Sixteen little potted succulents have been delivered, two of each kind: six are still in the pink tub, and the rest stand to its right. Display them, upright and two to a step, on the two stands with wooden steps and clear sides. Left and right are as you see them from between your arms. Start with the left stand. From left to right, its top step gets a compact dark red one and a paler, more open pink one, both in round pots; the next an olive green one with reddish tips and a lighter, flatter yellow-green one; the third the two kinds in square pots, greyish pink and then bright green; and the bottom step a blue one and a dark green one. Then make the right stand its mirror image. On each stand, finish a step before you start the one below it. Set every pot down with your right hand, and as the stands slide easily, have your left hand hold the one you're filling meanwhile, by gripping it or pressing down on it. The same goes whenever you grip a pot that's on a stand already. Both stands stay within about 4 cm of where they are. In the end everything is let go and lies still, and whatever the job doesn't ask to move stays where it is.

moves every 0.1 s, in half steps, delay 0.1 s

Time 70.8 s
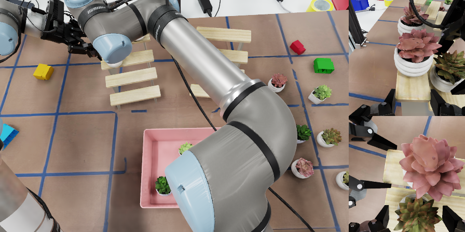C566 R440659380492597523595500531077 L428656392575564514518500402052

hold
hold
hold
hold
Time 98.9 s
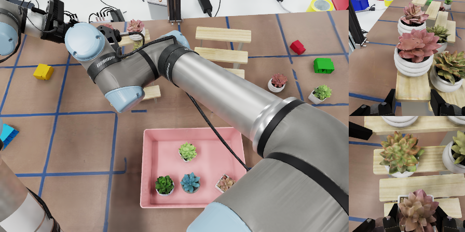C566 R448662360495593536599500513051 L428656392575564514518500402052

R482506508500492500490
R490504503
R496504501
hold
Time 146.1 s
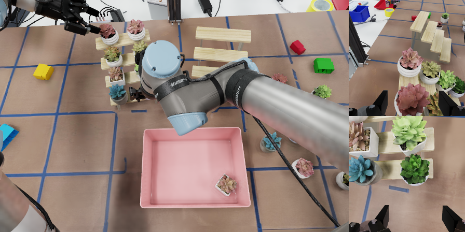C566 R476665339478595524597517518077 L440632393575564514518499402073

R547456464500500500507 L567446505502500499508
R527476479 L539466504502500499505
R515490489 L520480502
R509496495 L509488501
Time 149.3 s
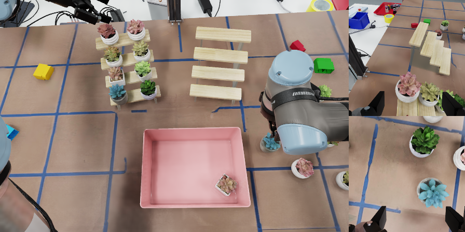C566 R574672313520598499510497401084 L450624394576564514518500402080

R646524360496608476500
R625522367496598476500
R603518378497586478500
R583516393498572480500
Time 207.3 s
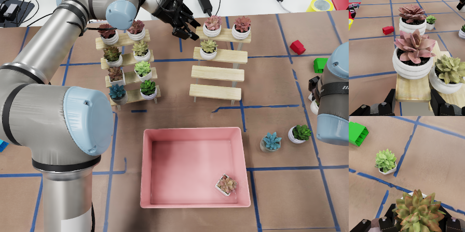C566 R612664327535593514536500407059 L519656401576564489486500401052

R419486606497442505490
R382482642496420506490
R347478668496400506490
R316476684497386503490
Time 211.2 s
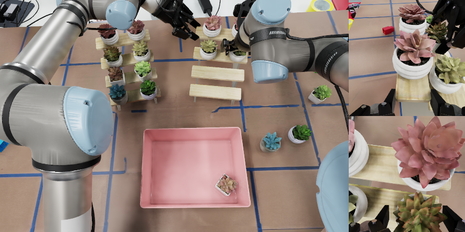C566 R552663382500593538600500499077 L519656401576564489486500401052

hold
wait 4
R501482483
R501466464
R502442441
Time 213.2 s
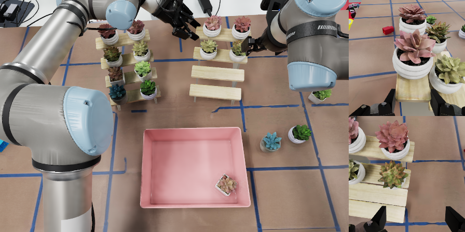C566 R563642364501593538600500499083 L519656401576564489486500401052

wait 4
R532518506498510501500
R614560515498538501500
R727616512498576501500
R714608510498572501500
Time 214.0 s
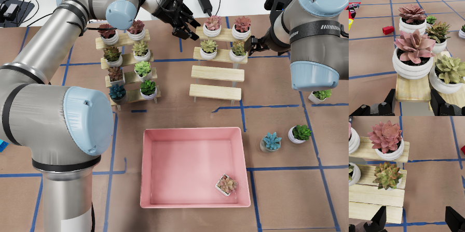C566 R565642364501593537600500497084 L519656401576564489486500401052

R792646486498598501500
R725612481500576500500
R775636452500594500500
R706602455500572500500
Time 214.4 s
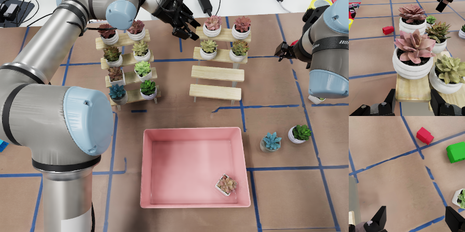C566 R595657365513593534593500464084 L519656401576564489486500401052

R727612434502580499500
R694596432502570499500
R646572446501552497500
R594548461499534498500
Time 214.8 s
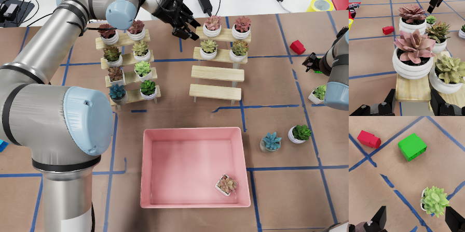C566 R625671358525593528574500433084 L519656401576564489486500401052

R551528477499520498500
R525514487500510500500
R511508494
R506506498
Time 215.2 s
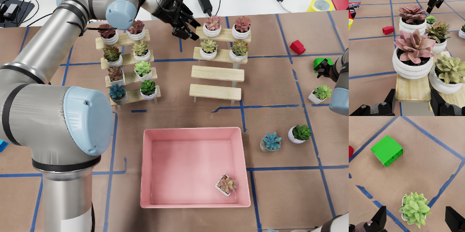C566 R633675355528593525566500425084 L519656401576564489486500401052

R502504499
hold
hold
hold
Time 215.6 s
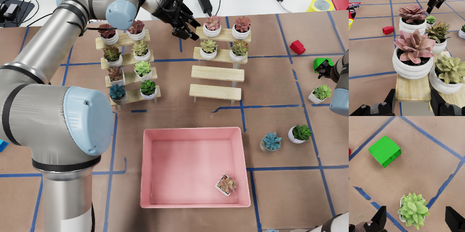C566 R634676355528593525565500424084 L519656401576564489486500401052

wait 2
R498510501
R500522500
R500534500
R500542500
R500546500500498500500
R500548500
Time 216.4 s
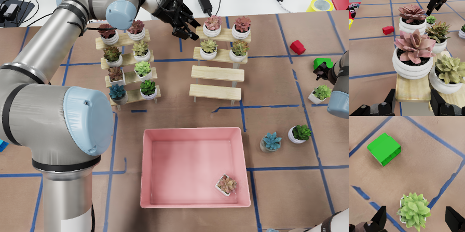C566 R634680355528593525566500425084 L519656401576564489486500401052

R500550500
R502550499
R502550499
R502550499
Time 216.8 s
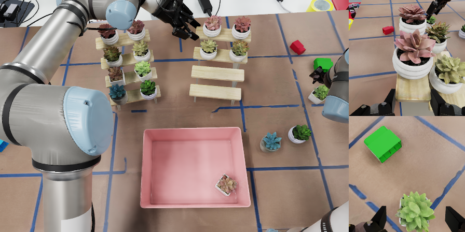C566 R634685355528593525566500425084 L519656401576564489486500401052

R502550499
R502546499
R502540499
R502532499
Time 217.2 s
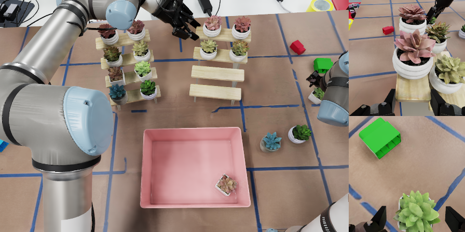C566 R634691355528593525566500425084 L519656401576564489486500401052

R502522499500500500460
R502514499500500500460
R502508499500500500460
R502504499
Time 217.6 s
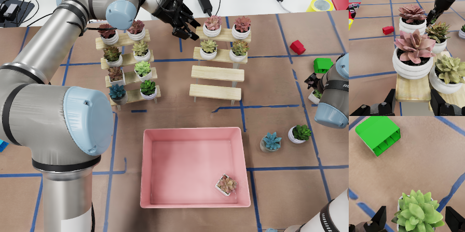C566 R634694355528593525566500425079 L519656401576564489486500401052

R502502499500500500460
R500502500500500500460
R499500498500500500460
R499500498500500500460
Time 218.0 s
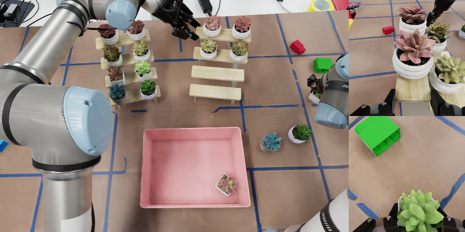C566 R634695355528593525566500425050 L519656401576564489486500401052

R499500498500500500460
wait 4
R499476498
R499450498
R492414494
R487384494
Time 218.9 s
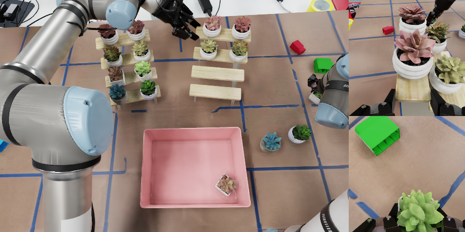C566 R634694354528593525566500425050 L519656401576564489486500401052

R465374482
R441376469
R420382455
R406392445
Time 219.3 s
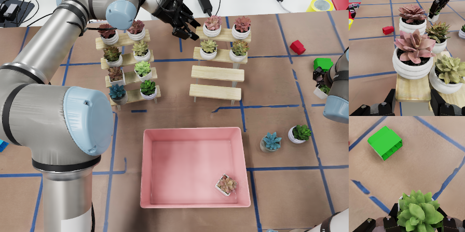C566 R630679352528593525566500425050 L519656401576564489486500401052

R398398439
R393402436
R419426451
R443448466
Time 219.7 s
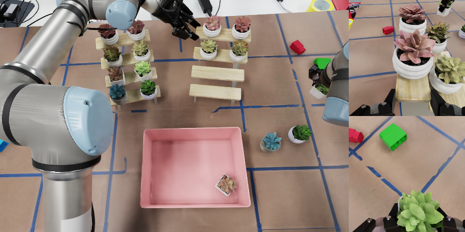C566 R619667346528593525566500425050 L519656401576564489486500401052

R468470479
R484484489
R492490494
R495494497
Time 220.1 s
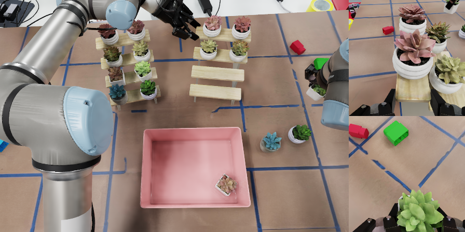C566 R613663342528593525566500425050 L519656401576564489486500401052

R497494499
hold
hold
hold
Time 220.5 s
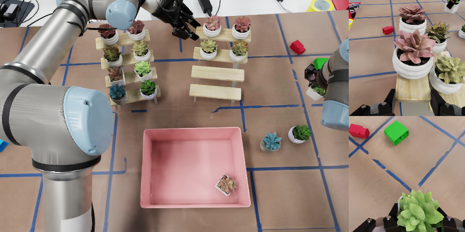C566 R613662342528593525566500425050 L519656401576564489486500401052

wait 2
R481502513500494500490
R428500543500480500490
R343498579500458500490
R247498608500436500490
R273500591498444501490
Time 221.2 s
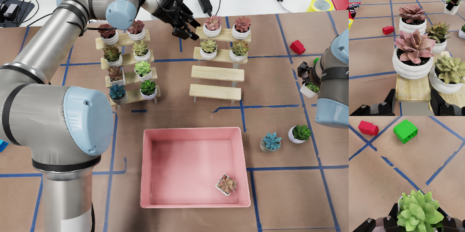C566 R608662345527593526570500428050 L519656401576564489486500401052

R205502590498432501490
R274502562498448501490
R216506551500436500490
R282504534500452500490
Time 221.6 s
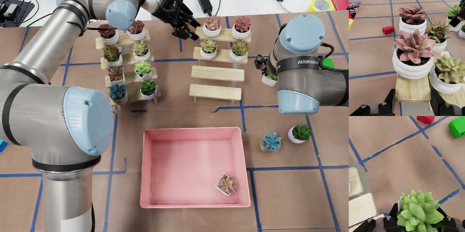C566 R574662357518593533587500451050 L519656401576564489486500401052

R236508521500444500490
R299506511500458500490
R281508500500454500490
R313506494500462500490
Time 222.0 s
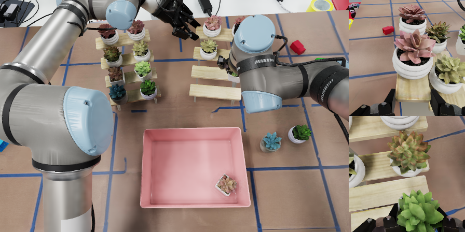C566 R549662361511593536595500469050 L519656401576564489486500401052

R359506494500470500490
R407504493500482500490
R448504496500490500490
R474504498
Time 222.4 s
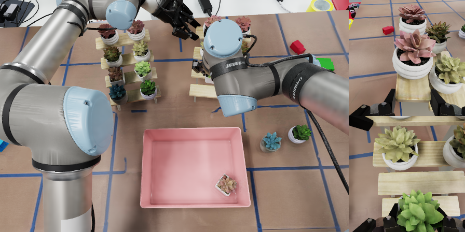C566 R528662360506593537599500484050 L519656401576564489486500401052

R487502500
R494502500
hold
hold
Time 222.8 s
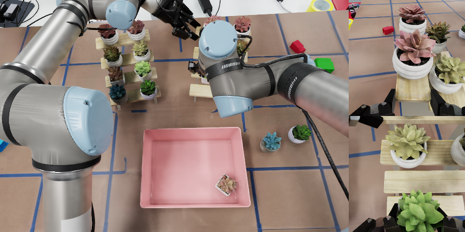C566 R525663360505593537599500485050 L519656401576564489486500401052

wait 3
R501506510
R499512521
R497516530
R496520539
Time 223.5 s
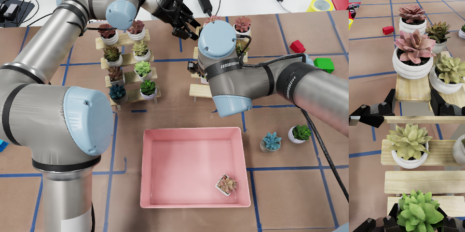C566 R525664361505593537599500485050 L519656401576564489486500401052

R497518537
R496520539
R496520539
R497522541
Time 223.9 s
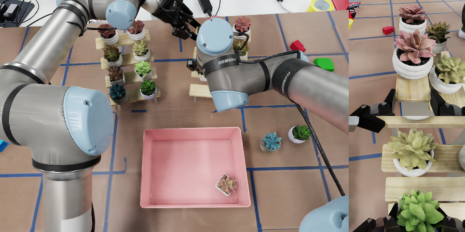C566 R524666365505593537599500485050 L519656401576564489486500401052

R495522544
R496520539
R498520532
R500522525
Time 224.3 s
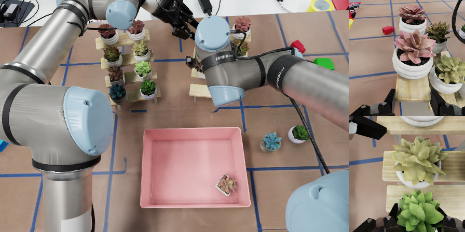C566 R524669370505593537599500485050 L519656401576564489486500401052

R502520518
R502516512
R501510508500498500524
R502506506500498500524
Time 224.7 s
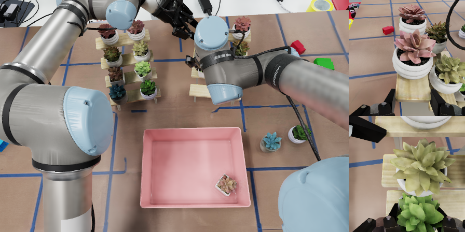C566 R524671372505593537599500485050 L519656401576564489486500401052

R501502504500498500524
R501502502500500500524
R501500502500500500523
R501500502500500500508
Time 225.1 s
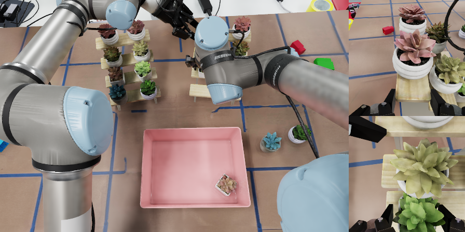C566 R524672373505593537599500486070 L519656401576564489486500401052

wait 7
R498484480
R494466462
R491442435
R487422414
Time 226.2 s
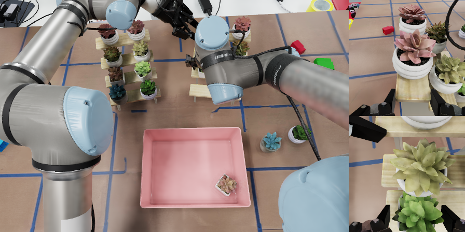C566 R524670371505593537599500486074 L519656401576564489486500401052

R486408399
R485402389
R488424413
R492446437
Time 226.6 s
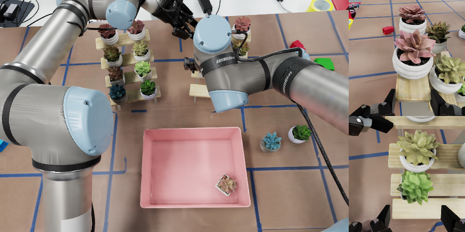C566 R522660361505593537599500486074 L519656401576564489486500401052

R496470463
R498484480
R499492490
R500496494
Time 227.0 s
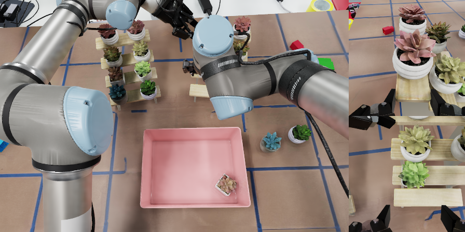C566 R521655355505593537599500486074 L519656401576564489486500401052

R501498496
hold
hold
hold
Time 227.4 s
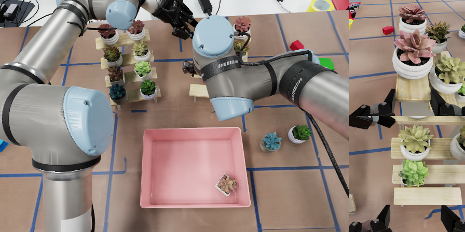C566 R521655354505593537599500486074 L519656401576564489486500401052

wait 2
R500502500
R499504496501504502500
R500506487499510503500
R499510477496516506500
R501512464494524506500
R501516451492532507500
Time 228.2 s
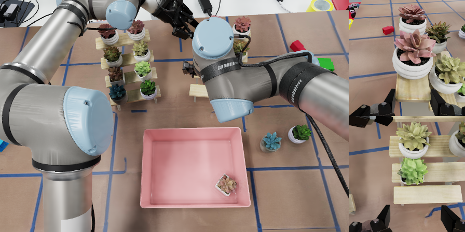C566 R521656353505593536598501483074 L519656401576564489486500401052

R502520441490538509500
R502522430489544510500
R504526421487550511500
R505528412487556511500
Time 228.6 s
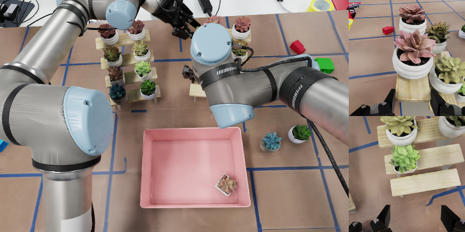C566 R521658346507595531595504468074 L519656401576564489486500401052

R508530403486562509500
R510530396486568509500
R512532389485572507500
R514532384487574504500
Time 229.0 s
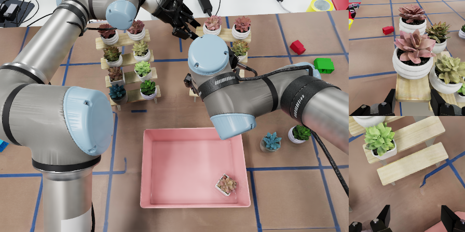C566 R522661335510597524584505445074 L519656401576564489486500401052

R518532381486576502500
R519532378487578500500
R522530375489580499500
R523530372491582497500
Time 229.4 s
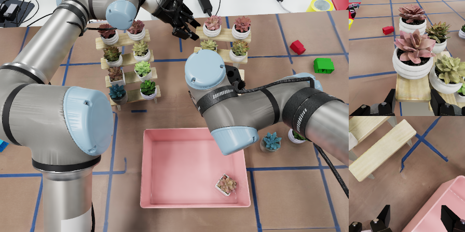C566 R524665321514598514562502422074 L519656401576564489486500401052

R525528372492582494500
R528526373493582492500
R530524374494580489500
R532522378496578487500
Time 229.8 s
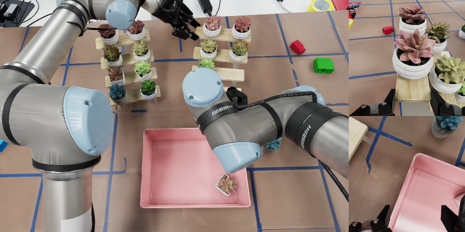C566 R527669306520598505532498405074 L519656401576564489486500401052

R533520382496576487500
R534518386497572484500
R533516390499568484500
R533514396499564484500
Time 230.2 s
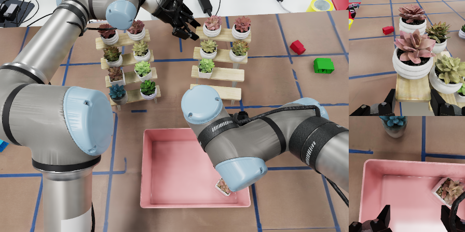C566 R531671292525597496501495400074 L519656401576564489486500401052

R532514405501558483500
R530512412501554483500
R528510424501548485500
R524508433501542485500
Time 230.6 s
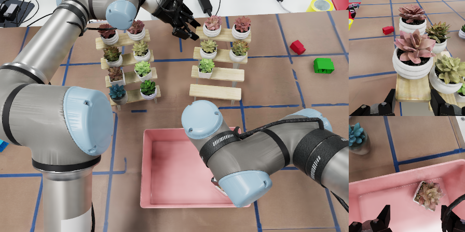C566 R535673280530595489475496403074 L519656401576564489486500401052

R521506443502534487500
R517504455503528489500
R512502467501520491500
R508500479501512496500
